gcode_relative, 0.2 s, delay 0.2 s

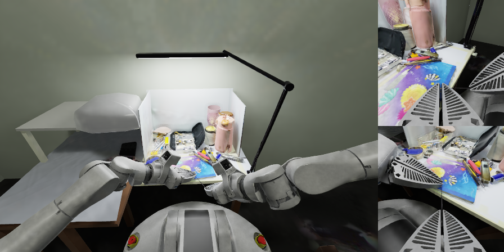R 291 -50 13, 54 37 -76, 57 -82 0, 2. L 356 10 25, 48 -67 -57, -82 -58 0, 3. Base. Camera -127 24 567, 86 1 -51, 0 -100 -1

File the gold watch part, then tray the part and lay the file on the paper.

T1 G91 G1 X1.4 Y-0.6 Z-0.1 A0.2 B0.3 C0.1 S0.0
T2 G91 G1 X0.0 Y0.0 Z0.0 A0.0 B0.0 C0.0 S0.0
